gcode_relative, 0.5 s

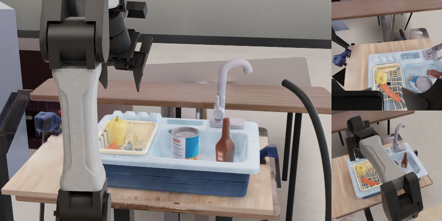R 392 29 207, 61 -4 -79, -10 -100 -2, 74. Camera -678 -242 540, 93 15 -34, 16 -99 0

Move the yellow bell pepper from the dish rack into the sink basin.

G91 G1 X15.2 Y10.4 Z-14.9 A0.6 B5.1 C-1.8 S74.0
